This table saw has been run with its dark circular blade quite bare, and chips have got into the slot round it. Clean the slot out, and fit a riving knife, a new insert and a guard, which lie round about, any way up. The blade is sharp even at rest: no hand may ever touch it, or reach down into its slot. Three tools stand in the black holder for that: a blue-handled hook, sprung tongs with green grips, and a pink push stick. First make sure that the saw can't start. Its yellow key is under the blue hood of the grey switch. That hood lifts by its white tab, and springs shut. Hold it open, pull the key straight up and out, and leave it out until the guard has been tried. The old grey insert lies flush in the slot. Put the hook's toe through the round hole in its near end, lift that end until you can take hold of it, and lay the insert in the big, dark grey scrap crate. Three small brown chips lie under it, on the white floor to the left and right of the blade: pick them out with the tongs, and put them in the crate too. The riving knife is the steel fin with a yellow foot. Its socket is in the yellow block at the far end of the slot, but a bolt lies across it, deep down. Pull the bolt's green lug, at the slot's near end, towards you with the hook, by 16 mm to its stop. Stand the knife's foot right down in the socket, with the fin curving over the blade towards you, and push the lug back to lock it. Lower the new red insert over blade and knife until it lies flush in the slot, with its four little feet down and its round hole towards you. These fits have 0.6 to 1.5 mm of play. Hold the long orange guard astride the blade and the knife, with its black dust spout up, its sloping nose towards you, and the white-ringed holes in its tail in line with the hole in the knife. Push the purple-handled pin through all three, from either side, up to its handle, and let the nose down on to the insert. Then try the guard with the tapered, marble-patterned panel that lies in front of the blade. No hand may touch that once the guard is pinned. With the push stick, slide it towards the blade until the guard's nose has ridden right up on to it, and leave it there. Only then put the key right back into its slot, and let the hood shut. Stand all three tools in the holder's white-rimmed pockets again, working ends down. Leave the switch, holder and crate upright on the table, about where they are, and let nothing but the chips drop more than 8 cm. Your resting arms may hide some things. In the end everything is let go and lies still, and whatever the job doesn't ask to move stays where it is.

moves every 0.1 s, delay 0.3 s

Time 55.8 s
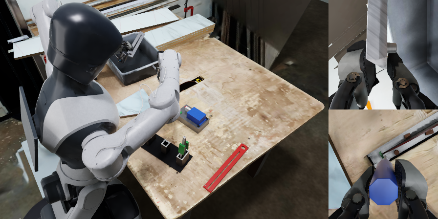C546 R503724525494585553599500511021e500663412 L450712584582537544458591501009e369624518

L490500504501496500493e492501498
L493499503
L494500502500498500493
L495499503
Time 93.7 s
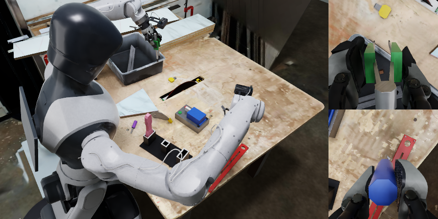C546 R579699426518582555595501468021e516663334 L493697558553584489459514410038e391639531

L533529459506520498500
L531526466504519500500
L527519478503515500500
L522515482502512500500
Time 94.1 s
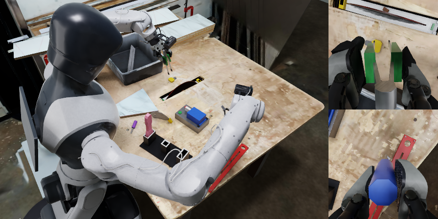C546 R579699426518582555595501468021e516663334 L507710538553583481435525428038e398644532

L515509490501508500500
L510504493501505499500
L506500498
L503498499
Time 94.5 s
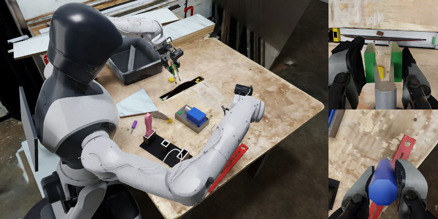C546 R579699426518582555595501468021e516663334 L515716531548584475424526441038e409646531

L503497501
L502497501
L502497501
L502497501e502496498
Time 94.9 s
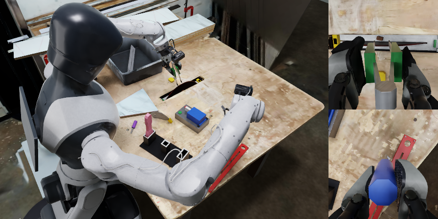C546 R579699426518582555595501468021e516663334 L516718530548584474422527444038e411647530

L502497500
L502497502
L502497501
L502497501
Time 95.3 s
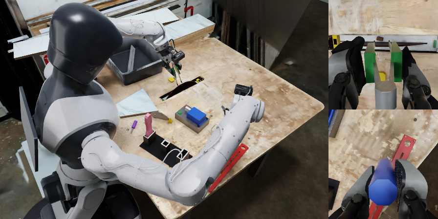C546 R579699426518582555595501468021e516663334 L516718530548584474422527444038e412647530

L502497501
L502497501
L501497501
L505511503
L508525506
L506527505
L506521504
L507517504
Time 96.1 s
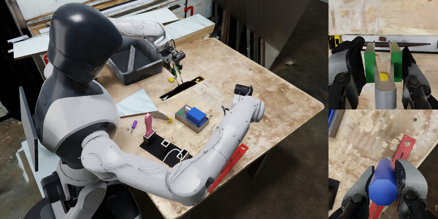C546 R579699426518582555595501468021e516663334 L518720531549583474422528444038e413648530

L505517503e512503495
L504514503e511500495
L503510504
L503506503
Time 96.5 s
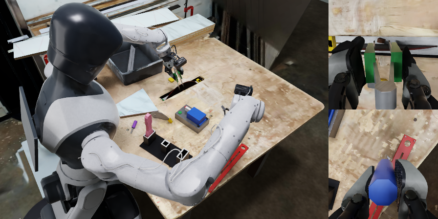C546 R579699426518582555595501468021e516663334 L520730532548583474422527443038e417652529

L502506502
L502505502
L502505502
L502504502e508497495
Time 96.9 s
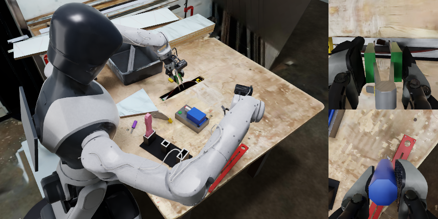C546 R579699426518582555595501468021e516663334 L521734533548584474422527443038e420653528

L502504502e509496494
L502503503
L502501502
L502500501500500500483
